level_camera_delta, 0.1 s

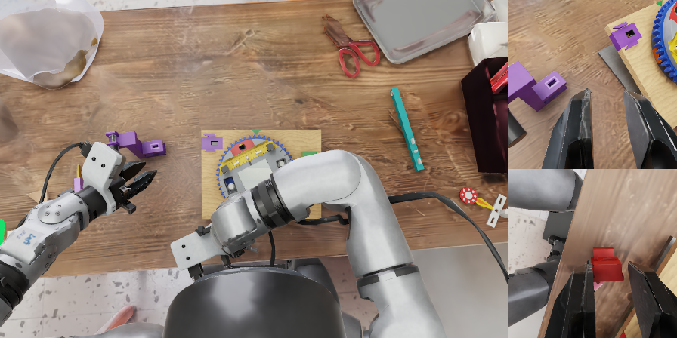R -62 687 30, -18 98 -7, -40 -1 92, 25. L -189 606 151, 52 59 61, 82 -14 -56, 23. Camera 737, 0 97 24, 100 0 0

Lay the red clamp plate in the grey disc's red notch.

R500500500500500500475 L500500500500500500501
